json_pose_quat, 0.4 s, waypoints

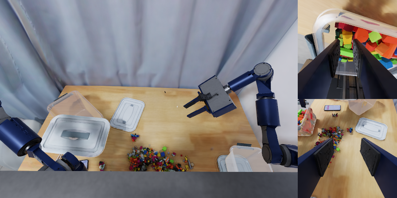R 479 -185 288, -10 70 -70, 99 14 0, 45. L 122 164 132, -35 -15 -93, 40 -92 0, 20. Base. Camera 119 2 824, 62 -1 -78, 0 -100 1
{"right": {"position": [0.479, -0.185, 0.288], "rotation": [0.290, -0.606, -0.696, -0.253], "gripper": 0.045}, "left": {"position": [0.122, 0.164, 0.132], "rotation": [0.039, 0.961, 0.201, -0.188], "gripper": 0.020}, "base": [0.000, 0.000, 0.000]}

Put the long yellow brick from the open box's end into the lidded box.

{"right": {"rotation": [0.290, -0.607, -0.696, -0.252]}, "left": {"position": [0.113, 0.160, 0.114], "rotation": [0.039, 0.962, 0.196, -0.188], "gripper": 0.018}}
